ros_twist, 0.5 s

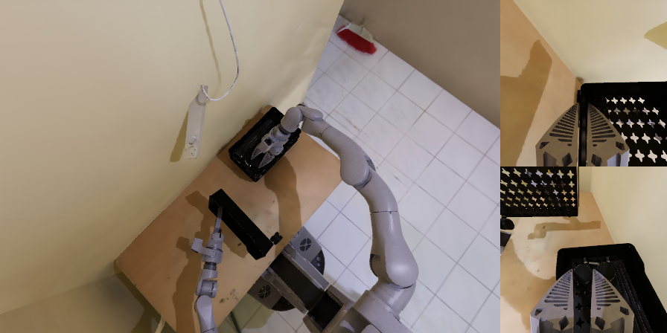R 592 -274 151, 8 58 -81, 99 -11 1, 43. L 559 14 123, 58 -77 -27, 0 -33 94, 18. Camera 400 -34 1366, 16 -16 -97, -72 -69 -1

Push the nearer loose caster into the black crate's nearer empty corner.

right_twist: {linear: {x: 0.000, y: -0.006, z: 0.061}, angular: {x: 0.00, y: 0.00, z: 0.00}}
right_gripper: {position: 0.020}
left_twist: {linear: {x: 0.000, y: 0.000, z: 0.000}, angular: {x: 0.00, y: 0.00, z: 0.00}}
left_gripper: {position: 0.000}
